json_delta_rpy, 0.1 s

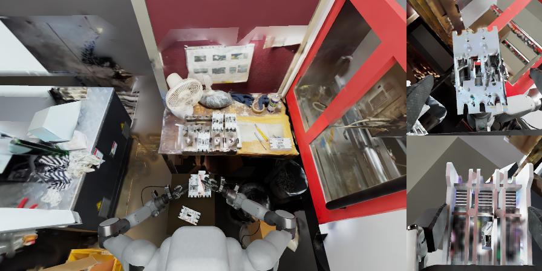R 437 15 -13, 37 87 32, 62 3 -78, 75. L 398 100 -40, 41 -86 30, -63 -3 78, 96. Camera 65 -26 1229, 49 3 -87, 1 -100 -2

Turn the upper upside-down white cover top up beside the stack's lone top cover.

{"right": {"grip": 0.34}, "left": {"grip": 0.97}}
